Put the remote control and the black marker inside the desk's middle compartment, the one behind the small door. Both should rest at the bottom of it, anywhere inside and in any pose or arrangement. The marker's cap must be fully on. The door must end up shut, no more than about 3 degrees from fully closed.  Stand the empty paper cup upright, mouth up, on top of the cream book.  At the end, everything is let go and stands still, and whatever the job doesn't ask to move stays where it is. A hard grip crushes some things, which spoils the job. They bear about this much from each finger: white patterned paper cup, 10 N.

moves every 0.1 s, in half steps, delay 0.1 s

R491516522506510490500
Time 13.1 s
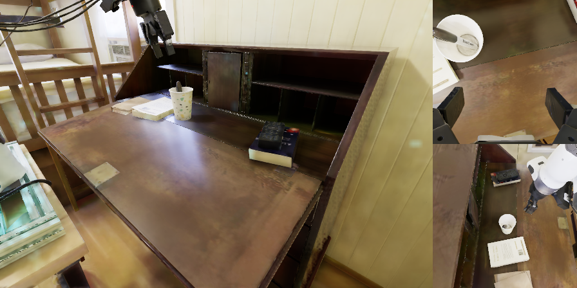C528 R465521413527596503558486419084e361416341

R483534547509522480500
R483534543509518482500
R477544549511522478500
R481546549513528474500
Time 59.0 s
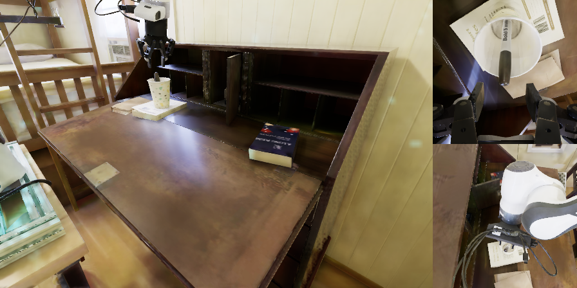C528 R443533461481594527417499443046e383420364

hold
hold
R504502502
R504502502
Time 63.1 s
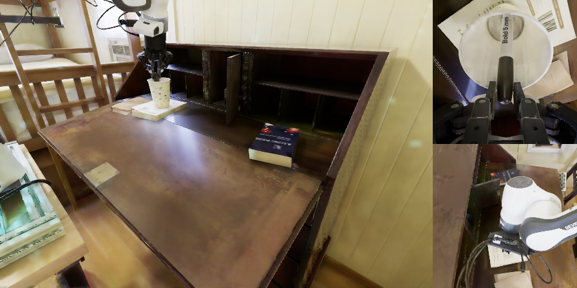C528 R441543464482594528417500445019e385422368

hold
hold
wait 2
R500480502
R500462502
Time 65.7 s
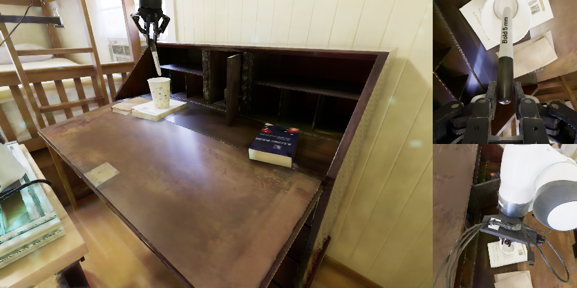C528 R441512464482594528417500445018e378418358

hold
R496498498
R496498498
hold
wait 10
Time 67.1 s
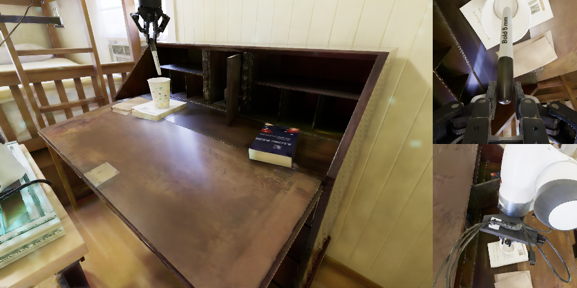C528 R441512464482594528417500445019e378418357

hold
hold
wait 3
R516504502492490492490
R530510501484478484490
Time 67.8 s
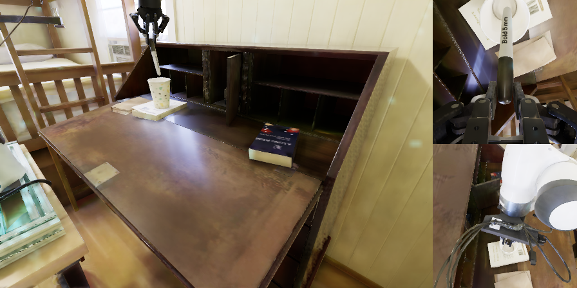C528 R440512464481594528417500445018e378418357

R544512505475470477490
R552514512473464475490
R559520520471462475490
R561524522471460477490
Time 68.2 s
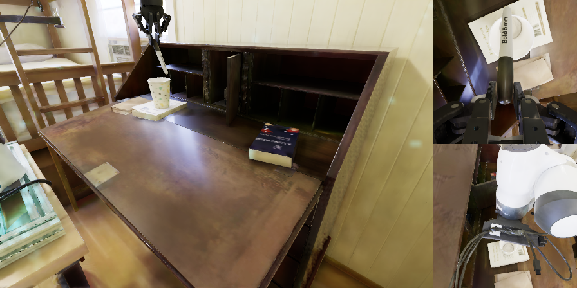C528 R445513461490598515425503434018e379418359

R563530524473460477490
R567532524477458477490
R569540522481456477490
R571544522485452478490
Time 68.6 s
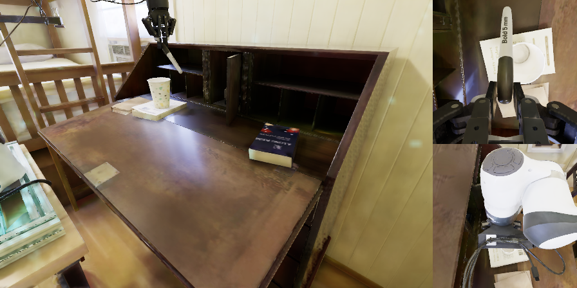C528 R453516461502600502440503420018e383420366

R575548524491450478490
R577552526495450478490
R581554524495450476490
R583556520495450476490
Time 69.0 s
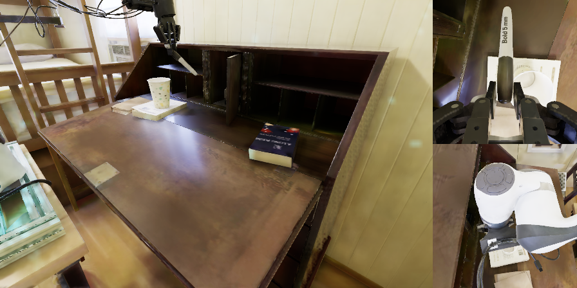C528 R462522462513599498461504408018e386422370

R579558516495448476490
R577560516495448478490
R574560514495448478490
R574558514495448478490
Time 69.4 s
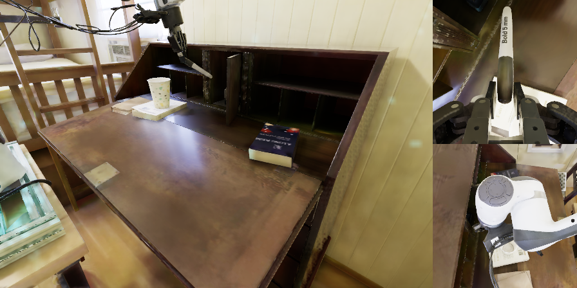C528 R471528464523597500482504402018e388424373

R574558514497448478490
R572560512497448478490
R566562512499448478490
R562564510501448480490
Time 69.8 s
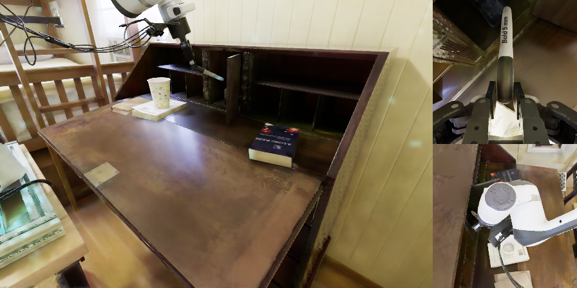C528 R482536464534594506510502401018e393427376

R552568510503446482490
R548568509506446484490
R544570507508446484490
R540570507510446484490
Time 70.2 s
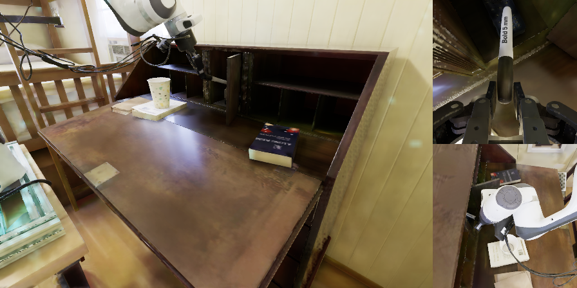C528 R489544464540590517535502406018e398430378

R538572507510444486490
R534572509512444486490
R534570511512446486490
R536570511512446486490
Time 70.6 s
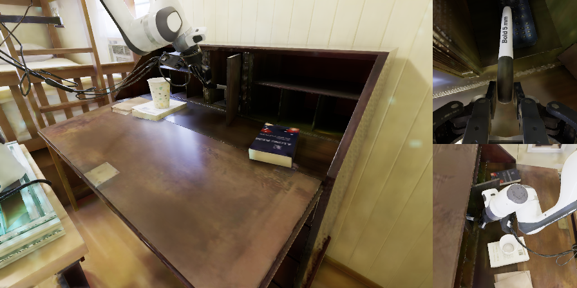C528 R494552464540587529556502417018e405433378

R537568519512450488490
R541564525514452488490
R547554541516462490490
R550546551516470492490
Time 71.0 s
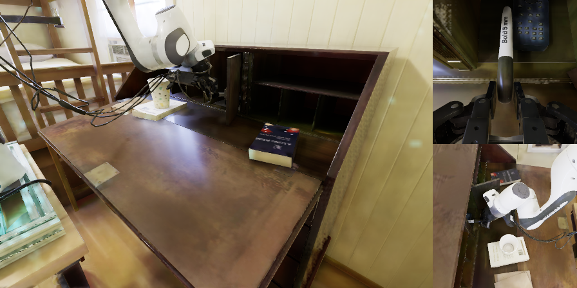C528 R498563463536583542577500436018e418441374

R544534553514480494490
R538526555514486494490
R534520551512492494490
R531516545512494496490
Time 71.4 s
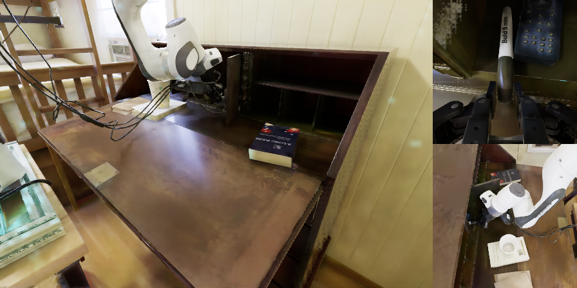C528 R502568467534581549583499444018e427449372

R529514539510496496490
R525510533510496496490
R523512529510496496490
R521512529510496496490
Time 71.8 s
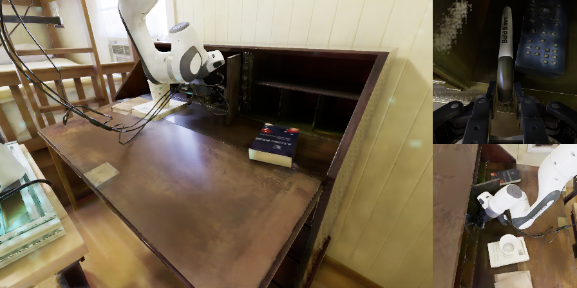C528 R505570470534579551583500445018e429453373

R521514529510498496490
R521516529510498496490
R519512525508498496490
R519510519508498498490
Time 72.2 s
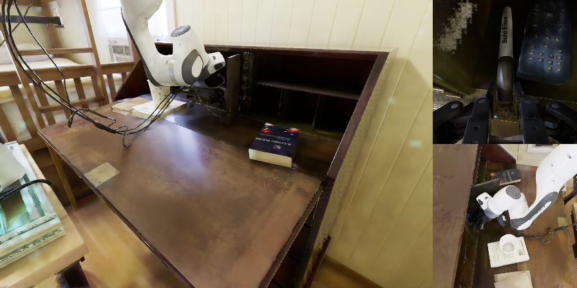C528 R505571472534578553584500446018e430455374

R518508513506498498490
R516506512506500498490
R514504512506500498514
R514504510506500498509
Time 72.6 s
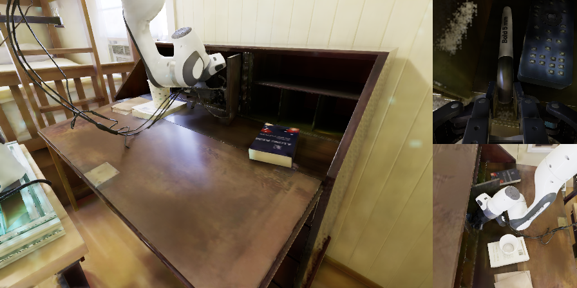C528 R506572473534577553584500446018e431457375

R512504510506500498509
R508506506
R506504502
hold
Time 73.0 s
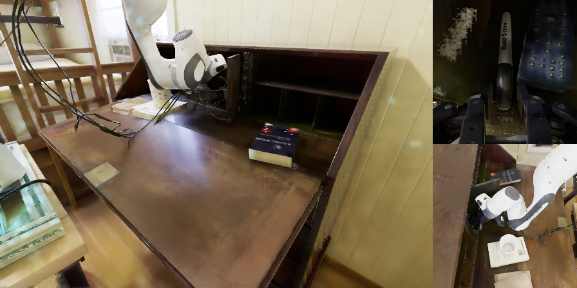C528 R507572475535576555584501446027e432458375

hold
R500496498
R500496498
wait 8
R496498498
R496498498
R496498498
R496498498
R496498498
R496498498
R496500498
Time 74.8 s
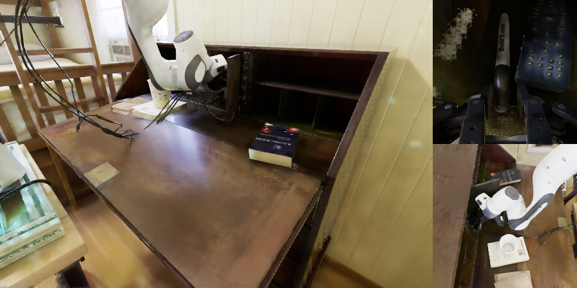C528 R508572475535575556584501446027e432459375

R496500498
R496502498
hold
hold
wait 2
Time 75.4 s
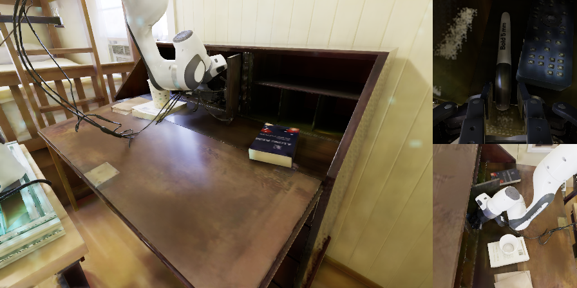C528 R508572475535575556584501446027e432458375

hold
R487488476492504504500
R475474451486510508500
R477476453486510508500
R474466435484510510500
R472462423482512513500
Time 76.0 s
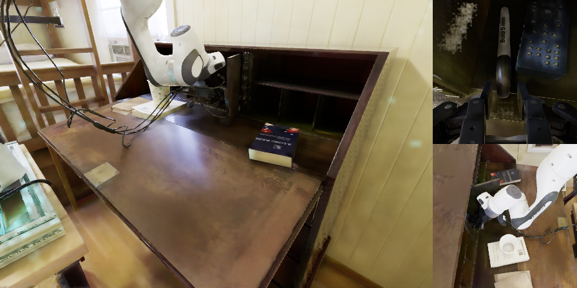C528 R505570471535578552583500444027e429454373

R472466423482510515500
R471462417480508515489
R471458415480506515489
R471454411480504515491
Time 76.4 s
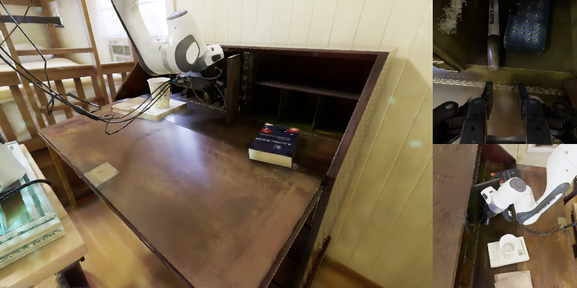C528 R502565460532584544581500441021e425445366

R478464429486502510500
R476462429486502510492
R476462427484502512492
R474456421482500515493
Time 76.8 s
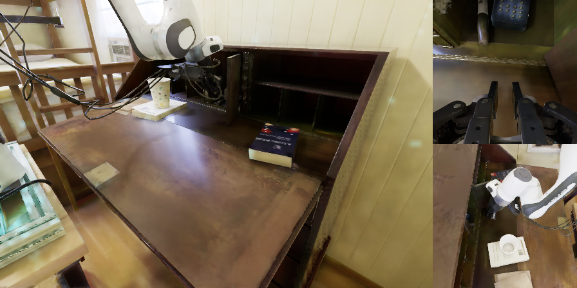C528 R499559449528588537580500439011e421438357

R482458435486500510500
R486454432486500510493
R488452428486500510493
R490446420486500512495
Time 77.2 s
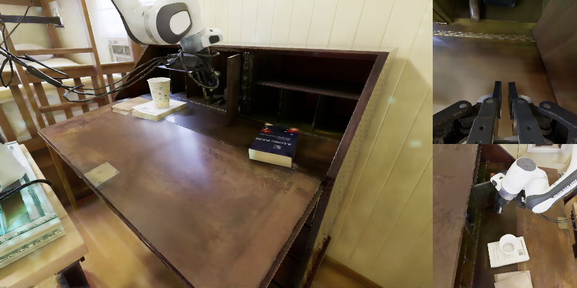C528 R496554438523593530579500439004e415432351

R496454440490500508500
R508450440490498506500
R518450439490496506500
R528442433492494508490
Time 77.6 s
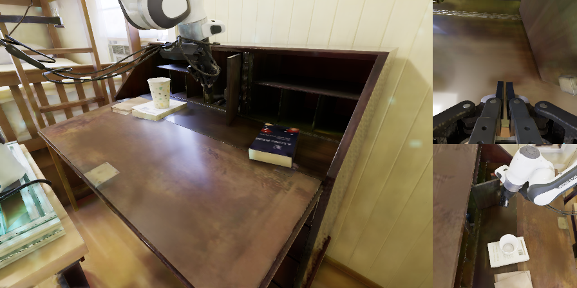C528 R496550429519595524579500439001e409428348

R529448451494496506498
R539444455496494504498
R545440457496494504500
R551434450496492506500
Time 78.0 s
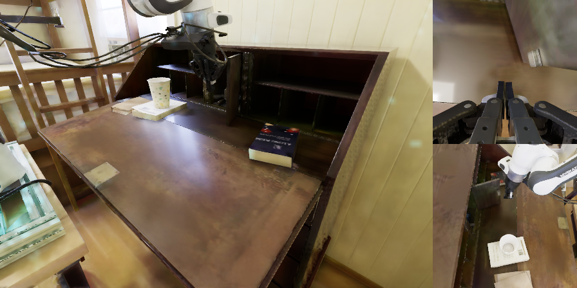C528 R498545417515597518581499441000e404425346

R547442465500494506500
R559446470502492504500
R569450474502488504500
R579452474502486504500
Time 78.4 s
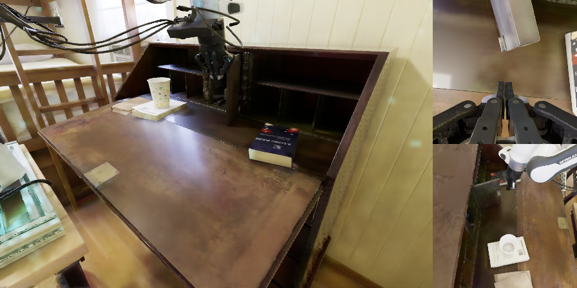C528 R504539408512598514582498443000e403425345

R598462483506484504500
R612474491508482504500
R620486500510480504500
R613494531516476502500
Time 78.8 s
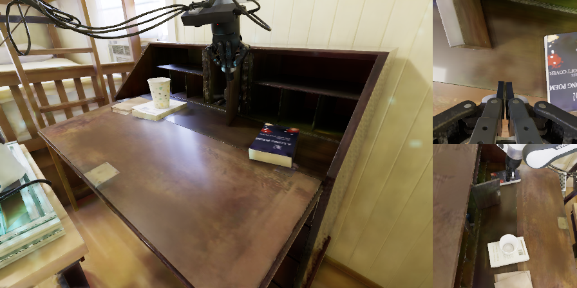C528 R512534403511599513585497448000e406426343

R604496557520474499500
R573496586524474495500
R549494603526474495500
R533492585522480495500
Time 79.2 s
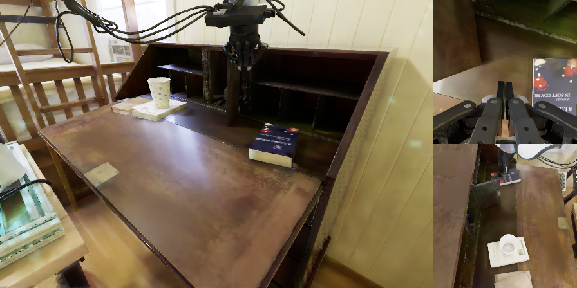C528 R524533408510597521591499459000e417434339

R514490576522484493500
R500490566520488493500
R474492557518494495500
R447496550518500495500
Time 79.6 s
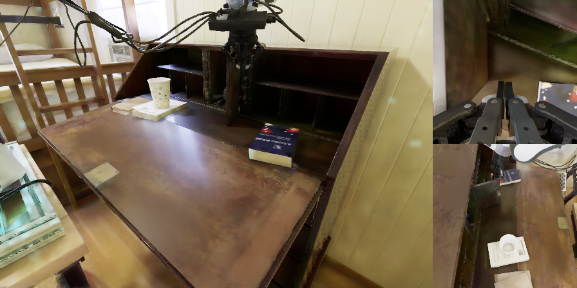C528 R523533418510596527594500467000e419436339

R431496544518506495500
R423492538516510494500
R429490530512512494500
R433486538512516492500
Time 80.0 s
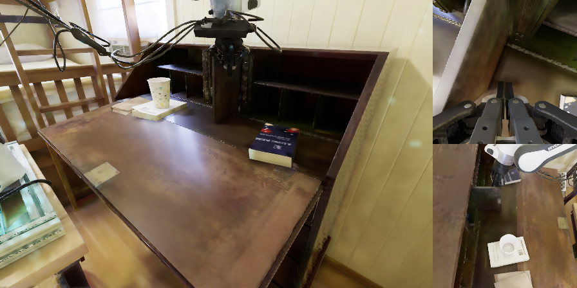C528 R512535426510593534594502467000e415432339

R439480548514520490500
R446478554516522490500
R456476563518524489500
R466472571520526487500
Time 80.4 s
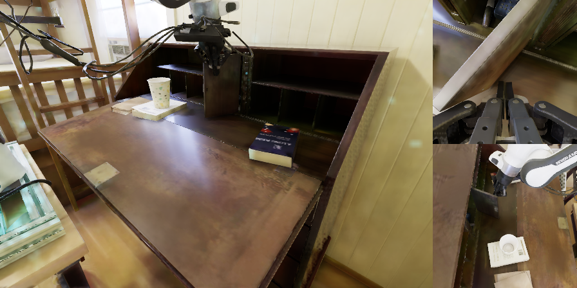C528 R501535434515591539592501461000e408428343

R476470575520526487500
R487470586520526487500
R497468596522526487500
R509468588520522487500
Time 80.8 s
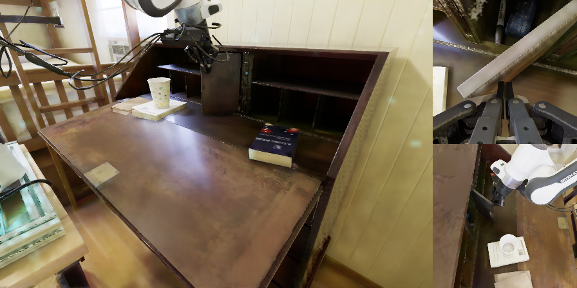C528 R494534445523587544588501452000e405426348

R521470585518522487500
R530474579516520490500
R534474569514518490500
R538474565512516492500
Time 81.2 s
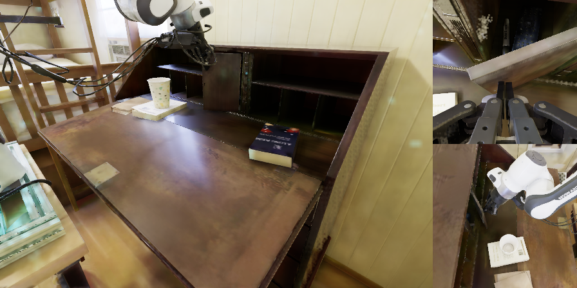C528 R493533456531583547583500444000e405426355

R540476559512514494500
R540478553510510496500
R537482547508508496500
R537486543508506498500
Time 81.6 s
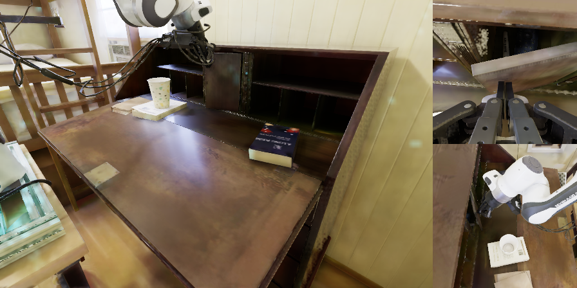C528 R495532462536581547580499440000e405427360

R537490541506504498500
R535494541506504500500
R535498539506504500500
R533500539506504500500
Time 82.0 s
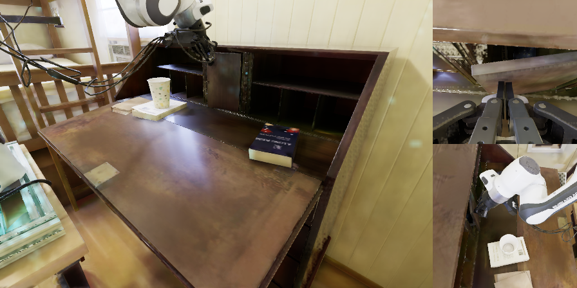C528 R497530465538580547579499439000e405428362

R531500537
R529500531
R525500527
R523500523
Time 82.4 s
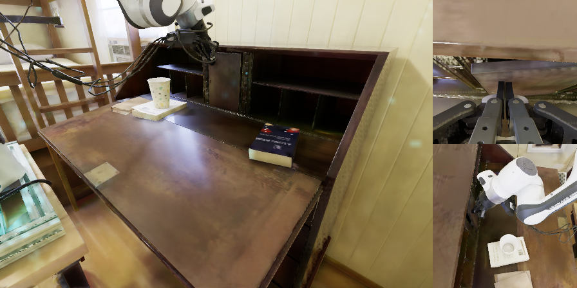C528 R499530467538580547578499438000e406429364

R523500521
R521500521
R519500519
R512502514
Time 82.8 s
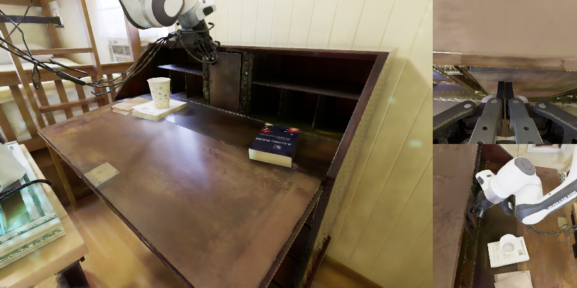C528 R500530468539579548578500438000e407429364

R508502508
R502500502
R502498502
R502496504
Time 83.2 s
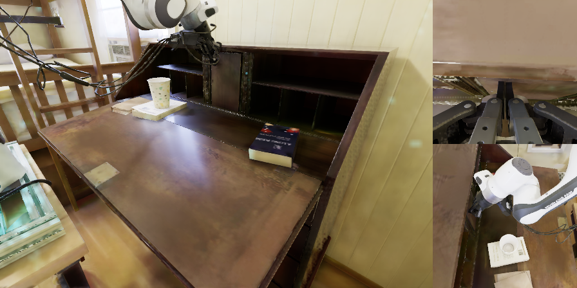C528 R501531469538579548578500437000e409431365

R502496504
R490492484498500502514
R477486465
R467478451496500504516
R458474435494500504506
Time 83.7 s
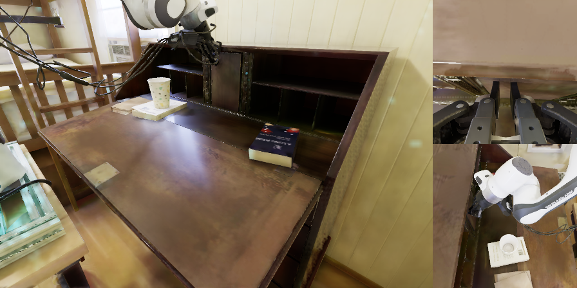C528 R501531469538579548578501437011e409431364

R448472426488498504525
R442474422486498506521
R446482436486498504519
R448486438486498502532
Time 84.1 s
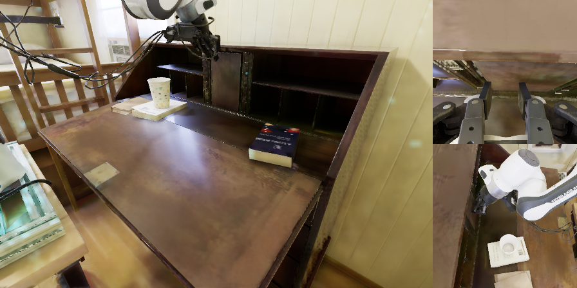C528 R499525464536580548578503437034e405427359

R450492441486498502523
R452494443488498504523
R460496449488498502514
R465498451488498502527
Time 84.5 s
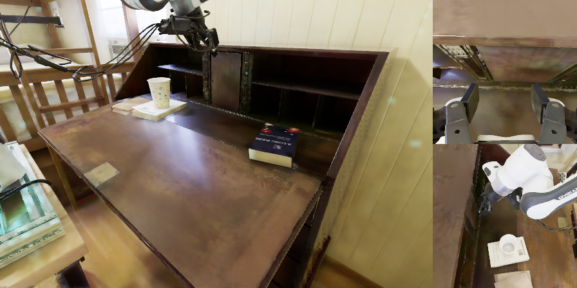C528 R495522460534581547578503437059e399424358

R465500453488498502522
R465502453488498502521
R465500455490498500511
R465500455490500500500
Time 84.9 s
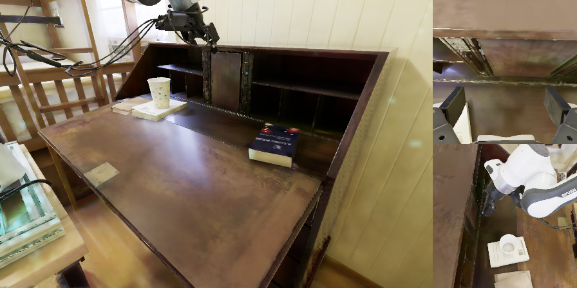C528 R494521457533583545578503437083e395422358

R467502455490500500500
R471506459488500500500
R473508463490498500500
R477510467490498500500
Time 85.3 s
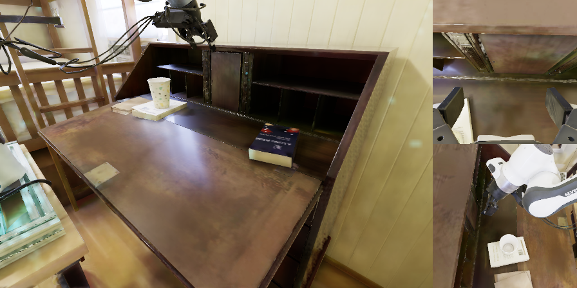C528 R492519456533583545578503437084e392421358

R477512469492498500500
R479512469492500500500
R479512471492500500500
R481508475494500500500
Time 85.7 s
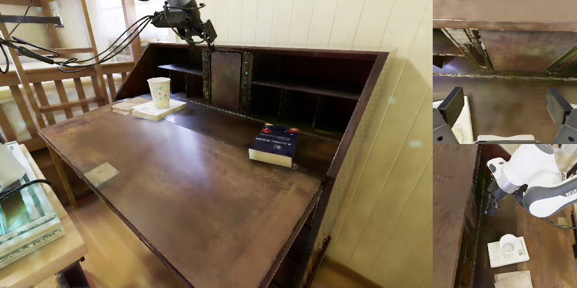C528 R491520454533584544578502437084e390421358

R485504482
R492500490
R498498496
hold
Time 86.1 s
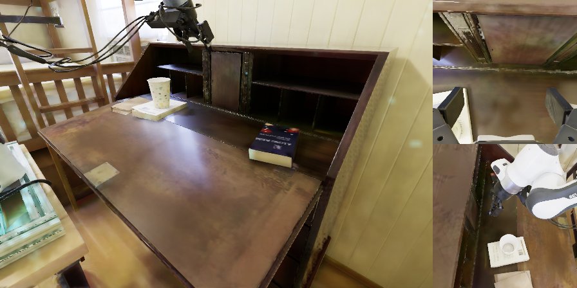C528 R489521451533585541578500437084e387420359

R504500504
R504500504
R504502506
R502502506
R502502506
R502502506
R502502506
R502500506
R502500506
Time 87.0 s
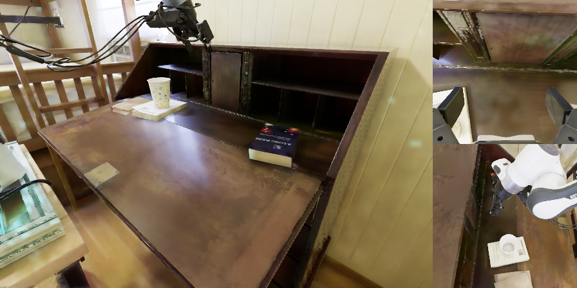C528 R489521451533585541578500437084e386420359

R504498506
R504498506
R502498504
hold
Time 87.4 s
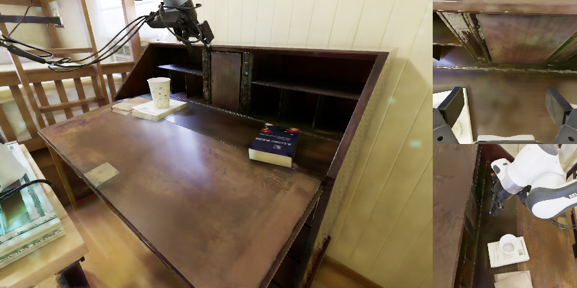C528 R489521451533585542578501437084e387420359

hold
hold
hold
hold
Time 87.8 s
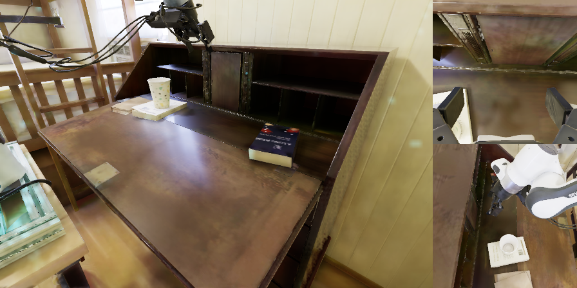C528 R489521452533585542578501437084e387420359

hold
hold
hold
hold
